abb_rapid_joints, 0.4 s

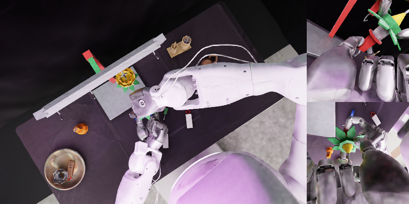R joints 128 -25 -35 97 -90 9 15, 427 24 251, 6 1 -100, -55 -83 -4, 35, tips -53 -72 197, -51 -120 198, -27 -77 97, -7 -80 91, 11 -88 81. L joints 34 -45 24 110 97 4 -4, 433 27 184, 96 -16 25, -15 -99 -3, 14, tips -45 83 190, -45 107 191, -27 77 97, -6 80 92, 12 87 83. Camera 379 24 1045, 6 -5 -100, -58 -81 0
T_ROB_R: MoveAbsJ [127.7,-25.1,-35.2,97.2,-89.9,8.9,14.8], vmax, fine, tool0;
T_ROB_R: g_MoveTo 35.1;
T_ROB_R: Set_thumb [-52.6,-72.2,196.5];
T_ROB_R: Set_index [-50.8,-120.0,197.9];
T_ROB_R: Set_middle [-27.1,-77.3,96.6];
T_ROB_R: Set_ring [-6.6,-79.8,90.8];
T_ROB_R: Set_little [11.1,-87.8,80.9];
T_ROB_L: MoveAbsJ [34.1,-44.5,23.9,109.5,96.6,3.6,-4.0], vmax, fine, tool0;
T_ROB_L: g_MoveTo 14.1;
T_ROB_L: Set_thumb [-44.9,83.5,190.1];
T_ROB_L: Set_index [-45.3,106.5,191.1];
T_ROB_L: Set_middle [-27.2,77.1,97.1];
T_ROB_L: Set_ring [-6.4,80.3,92.3];
T_ROB_L: Set_little [12.0,87.4,83.2];

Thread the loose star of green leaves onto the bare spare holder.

T_ROB_R: MoveAbsJ [127.6,-25.0,-35.1,96.9,-89.6,9.1,15.2], vmax, fine, tool0;
T_ROB_R: g_MoveTo 56.4;
T_ROB_R: Set_thumb [-57.7,-62.5,198.3];
T_ROB_R: Set_index [-53.4,-126.1,198.7];
T_ROB_R: Set_middle [-27.1,-77.3,96.5];
T_ROB_L: g_MoveTo 0.0;
T_ROB_L: Set_thumb [-44.9,83.4,190.2];
